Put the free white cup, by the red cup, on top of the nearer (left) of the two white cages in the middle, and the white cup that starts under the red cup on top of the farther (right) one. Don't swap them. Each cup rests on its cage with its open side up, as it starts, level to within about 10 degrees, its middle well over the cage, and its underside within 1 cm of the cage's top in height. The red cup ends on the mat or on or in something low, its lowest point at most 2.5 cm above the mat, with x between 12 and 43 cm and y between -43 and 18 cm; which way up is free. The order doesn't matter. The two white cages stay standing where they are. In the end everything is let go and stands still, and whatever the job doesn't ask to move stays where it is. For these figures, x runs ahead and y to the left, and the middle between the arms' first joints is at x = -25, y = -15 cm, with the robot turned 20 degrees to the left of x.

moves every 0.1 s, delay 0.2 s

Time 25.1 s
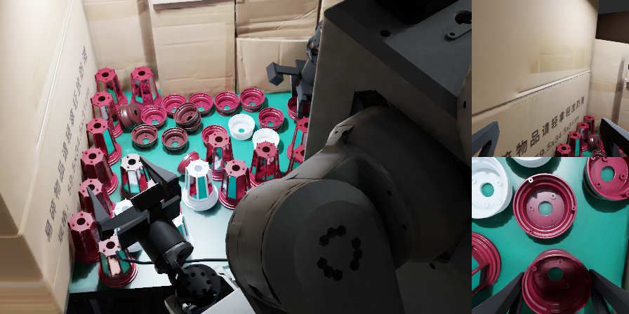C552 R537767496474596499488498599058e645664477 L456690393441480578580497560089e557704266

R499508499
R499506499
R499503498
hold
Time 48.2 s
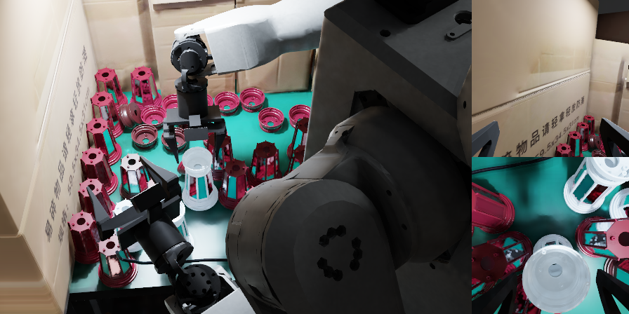C552 R483745442505591458401500488073e586675478 L456689393441480578580497560089e557704266

R498463507
R498464511
R499467510
R500474508
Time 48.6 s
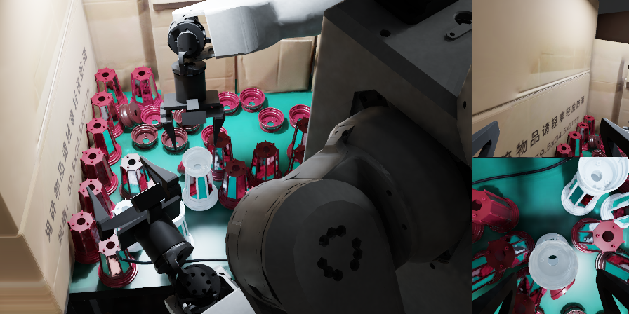C552 R482734443505591458401500488073e586671481 L456689393441480578580497560089e557704266

R500479507
R500489504e500486506
R501496501e499490504
R501499502
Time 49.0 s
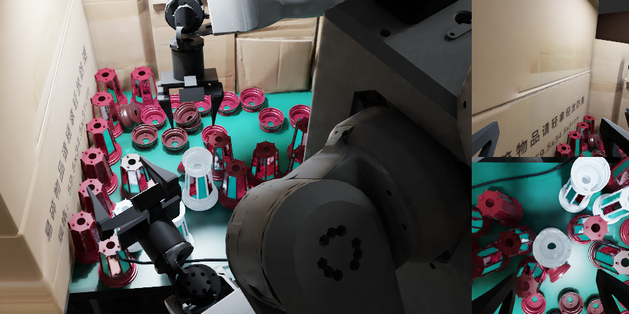C552 R482724446505591458401499488073e586666483 L456689393441480578580497560089e557704266

R500498501
hold
hold
hold
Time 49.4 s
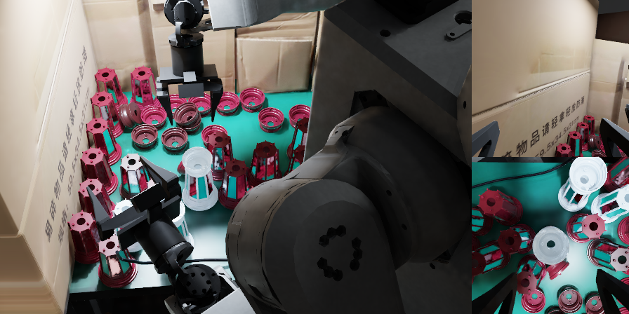C552 R481722447504591459401499488073e586663484 L456689393441480578580497560089e557704266

hold
hold
hold
hold
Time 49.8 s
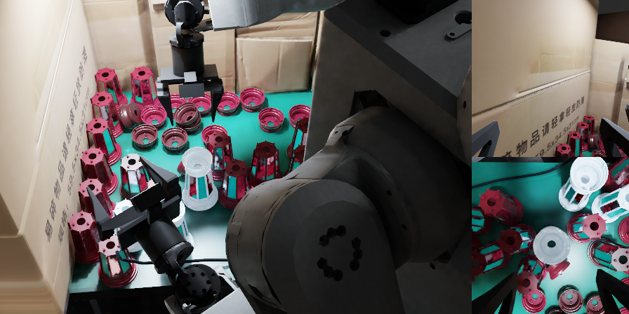C552 R482722447504591459401499488073e586663484 L456689393441480578580497560089e557704266

hold
hold
hold
hold
